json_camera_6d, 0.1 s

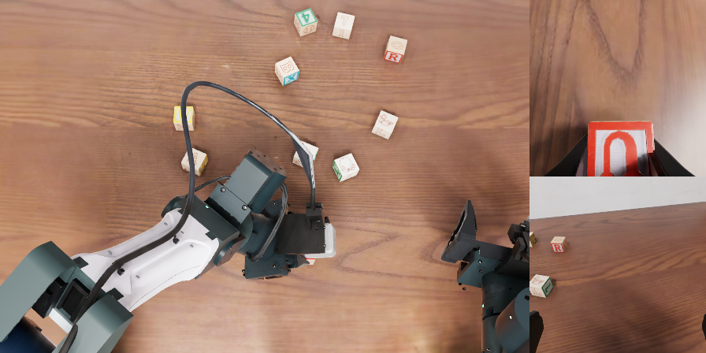R 308 54 762, 20 -81 56, 98 22 -4, 95. L 53 109 862, 62 29 73, -1 93 -36, 29. Camera 894, 2 -32 -95
{"right": {"position": [0.308, 0.054, 0.762], "rotation": [0.091, -0.551, -0.829, 0.975, 0.217, -0.037], "gripper": 0.095}, "left": {"position": [0.053, 0.109, 0.862], "rotation": [0.781, -0.219, -0.585, -0.010, 0.932, -0.362], "gripper": 0.029}}

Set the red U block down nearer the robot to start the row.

{"right": {"position": [0.308, 0.054, 0.762], "rotation": [0.091, -0.551, -0.830, 0.975, 0.217, -0.037], "gripper": 0.095}, "left": {"position": [0.051, 0.104, 0.863], "rotation": [0.786, -0.207, -0.582, -0.002, 0.941, -0.338], "gripper": 0.008}}
